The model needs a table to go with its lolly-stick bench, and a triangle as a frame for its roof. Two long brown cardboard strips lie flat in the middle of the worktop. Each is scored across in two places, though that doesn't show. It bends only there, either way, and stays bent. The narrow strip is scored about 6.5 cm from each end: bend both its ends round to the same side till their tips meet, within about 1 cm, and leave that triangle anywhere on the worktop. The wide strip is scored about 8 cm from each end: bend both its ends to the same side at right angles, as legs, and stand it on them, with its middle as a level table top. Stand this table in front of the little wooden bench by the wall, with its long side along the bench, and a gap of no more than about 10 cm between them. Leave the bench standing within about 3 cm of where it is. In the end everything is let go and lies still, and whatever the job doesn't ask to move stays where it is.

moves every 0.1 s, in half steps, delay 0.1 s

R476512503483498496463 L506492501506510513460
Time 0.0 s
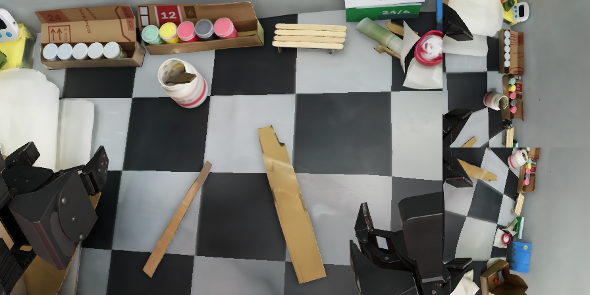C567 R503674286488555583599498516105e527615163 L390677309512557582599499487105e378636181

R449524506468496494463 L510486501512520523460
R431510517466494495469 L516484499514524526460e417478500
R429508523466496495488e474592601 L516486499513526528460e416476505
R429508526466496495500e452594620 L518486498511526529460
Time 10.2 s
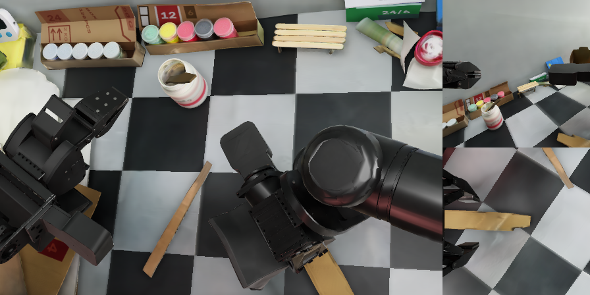C567 R468703275498600501587501549067e542624251 L418654315551541575465590475000e329615214

R506514487
R506514487499500498500
R506514487e503496505
R505510490e503494508
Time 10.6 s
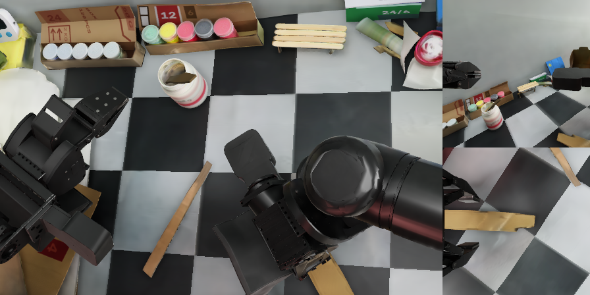C567 R469705273498600501588501548067e542624250 L418654315551541575465590475000e329615214

R505504497
hold
hold
hold
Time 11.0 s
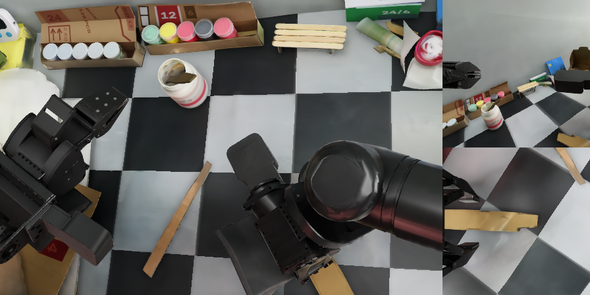C567 R469706272499600501587501548067e543624251 L418654315551541575465590475000e329615214

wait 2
R501506497499502498500
R501512497
R501516497
R500516496499502498500
R500516496499504498500
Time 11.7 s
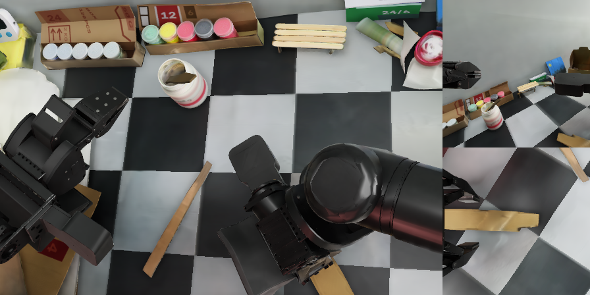C567 R469708272500600501588500548067e542624251 L418654315551541575465590475000e329615214

R500514496
R500514496
R498516497498502501500
R500516496
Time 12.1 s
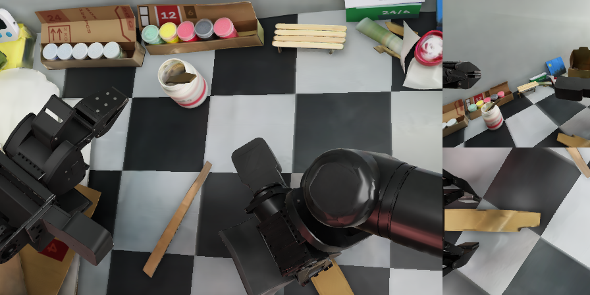C567 R469711272500600500589500546067e541625250 L418654315551541575465590475000e329615214

R500516496
R500516496499502498500
R500514496
R501512497
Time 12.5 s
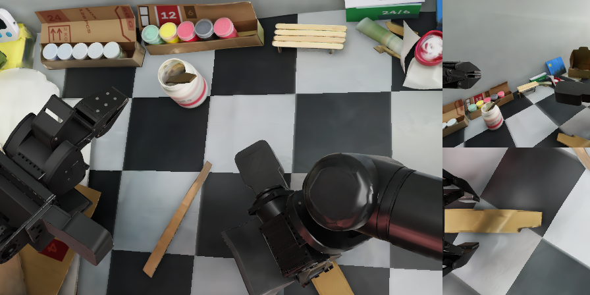C567 R469713271500600500589500545067e540626250 L418654315551541575465590475000e329615214

R499510498
R499508498
R498506497
R501508497
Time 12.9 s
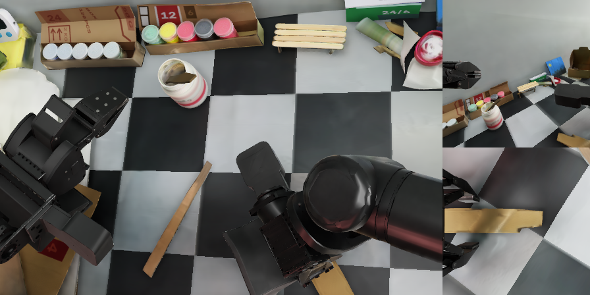C567 R469715271500600500589500545067e540626250 L418654315551541575465590475000e329615214

R501508497
R500500500
hold
hold
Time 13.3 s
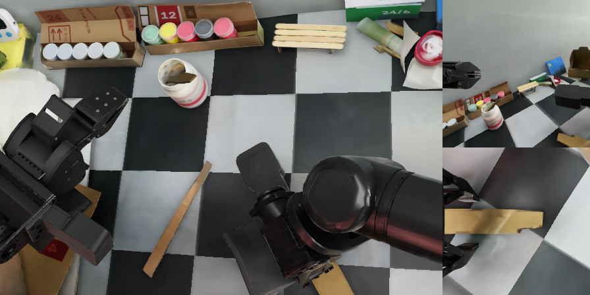C567 R469715271500600500589500545068e540626250 L418654315551541575465590475000e329615214

hold
hold
R500498500500500500460
R500496500500500500460
R499500498501500502460
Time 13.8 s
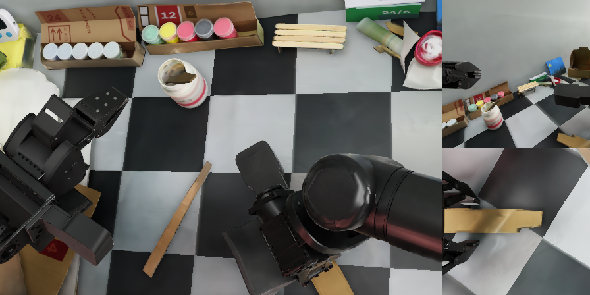C567 R469714272500600500589499545051e540626250 L418654315551541575465590475000e329615214

R500500500
R500500500500500500504
R498504501
hold
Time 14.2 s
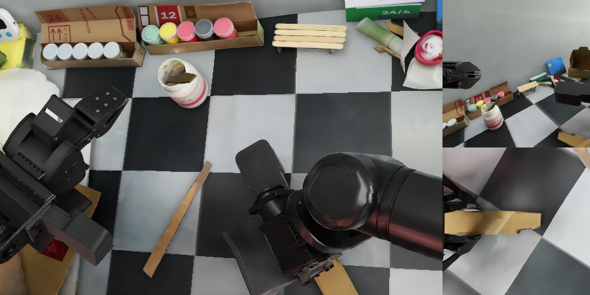C567 R469713272500600500589499545041e540626250 L418654315551541575465590475000e329615214

hold
hold
hold
R500502500500500500460
R500504500500500500460
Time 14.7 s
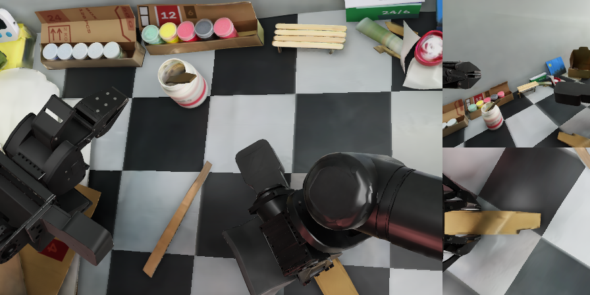C567 R469714272500600501589499545041e540626250 L418654315551541575465590475000e329615214

R501504497500500500461
R499504498500500500461
R499504498500500500461
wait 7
R501498497
R501492497
R499474498500494500490
R500462500500488500490
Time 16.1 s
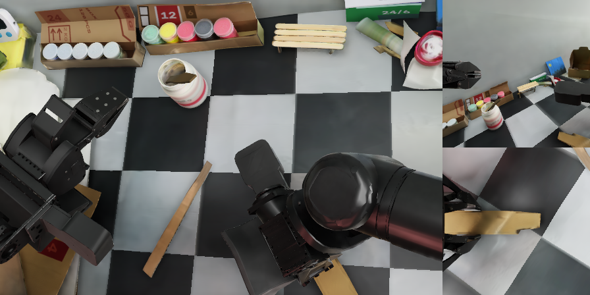C567 R469712272500600500589499546040e541625250 L418654315551541575465590475000e329615214

R494446513502484503490 L508498502503504505500
R489438521503484508490 L514496503506508510500
R477442538504488514490 L514496503506510513500
R469450552506490520490 L513498501505510511500
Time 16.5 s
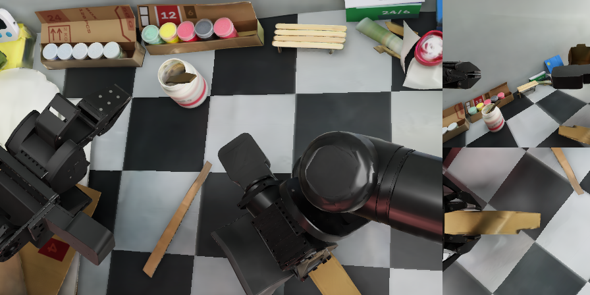C567 R467703273496600500584503555040e542622253 L419654316552542575460589478000e329615215

R471462549506494517490 L511498503505508508500
R472464550506494517490 L508500502504506510500
R467462549506492520490 L511498503504508510500
R471466549505496516490 L513496501504508507500
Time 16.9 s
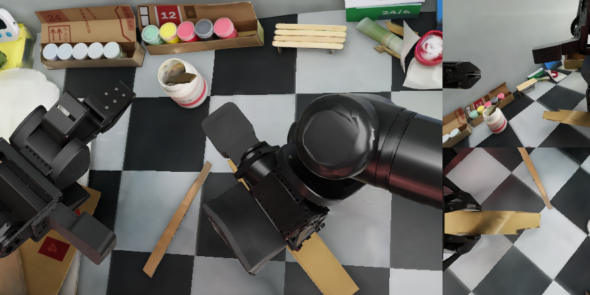C567 R461695282482598502579513560040e542619257 L421653316553543573452586484000e329615217

R471466549503496517490 L512500504505506508500
R466462552504492521490 L515502505504508510500
R474466549506494517490 L512500504503506508500
R472466550505496516490 L514504510505506508500
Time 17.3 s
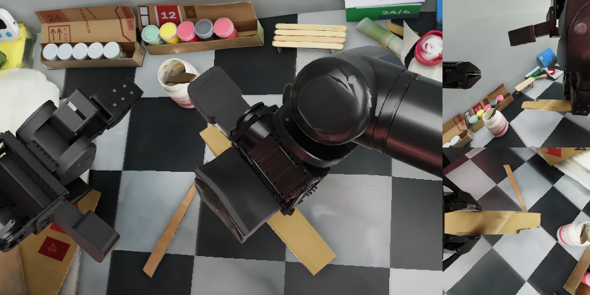C567 R454688291469595503574522563040e541617261 L424653317554544571447584489000e330616220

R467462549504494518490 L523510514505508508500
R471464549506496517490 L520510513503506508500
R475468544505496516490 L518512514500504504500
R477472538502494515490 L518514517
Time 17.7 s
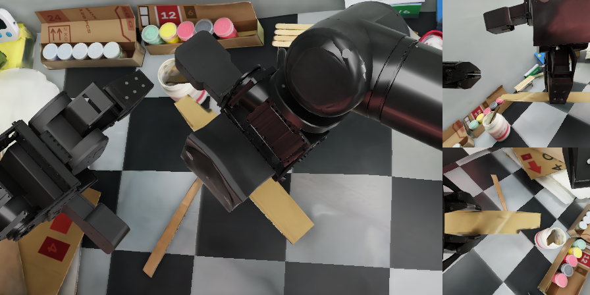C567 R448682299457590504568530567040e540615264 L427654320555545570442581493000e333619223

R478474537503496512490 L515516517501502502500
R484478531504498510490e490500506 L513514513
R487484520503498508490e494504501 L510510508
R494492509 L510508508
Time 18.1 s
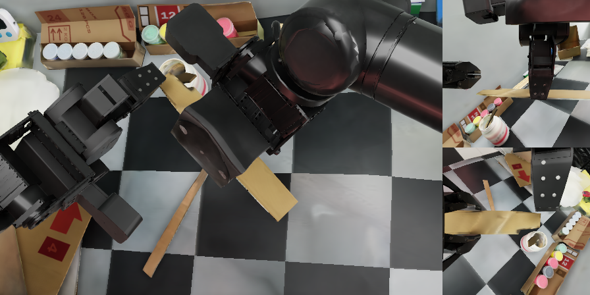C567 R444678305449586504563534569040e538614266 L430657323555546570441581494000e336622225

L511510510
L511510510
L510510508
L510508508
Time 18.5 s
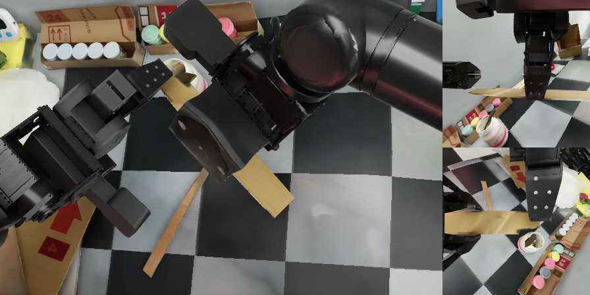C567 R443677306448586504563535570040e538614266 L431659325555546570441581494000e338624227

L510510508
L510508508
L507506503
hold
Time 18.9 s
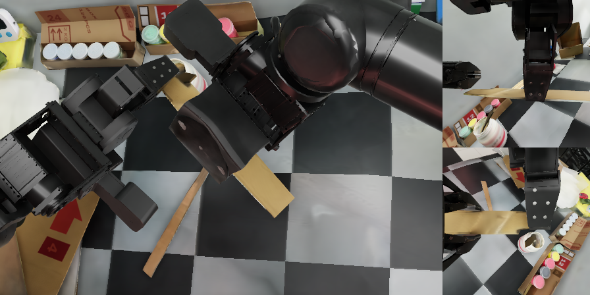C567 R444677306448586504563535570040e538614266 L433660326555546570441581494000e339625228

hold
hold
L488522500
L475542501
L469560496
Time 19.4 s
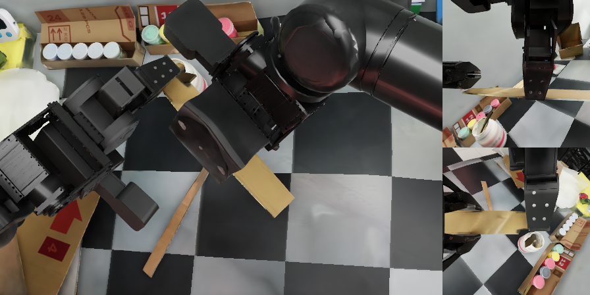C567 R444677306448586504563535570040e538614266 L432662326556544570442581495000e340625227

L473564491
L482562483
L491554478
L498534482
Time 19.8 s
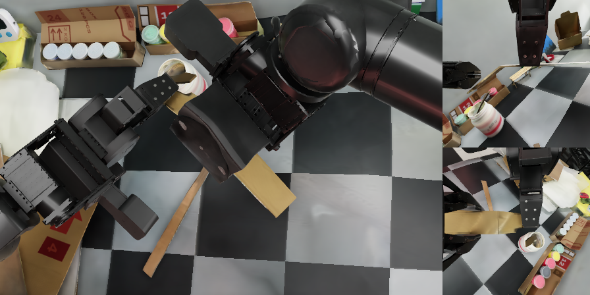C567 R444677306449586504563534570040e538614266 L428673325556545570441581496000e339625225

L504528483
L507522484
L507524481
L505516485
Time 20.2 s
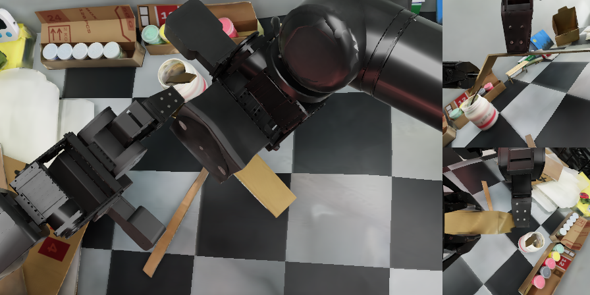C567 R444677306449586504563535570040e538614266 L428677322556545570441581495000e340627223

L506512487
L507512489
L508514486
L508514486
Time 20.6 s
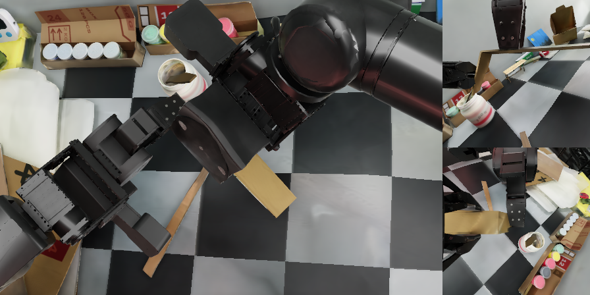C567 R444677306449586504563535570040e538614266 L429679320555545570441581495000e341627222

L508514486
L505512490
L503508493
L501506494
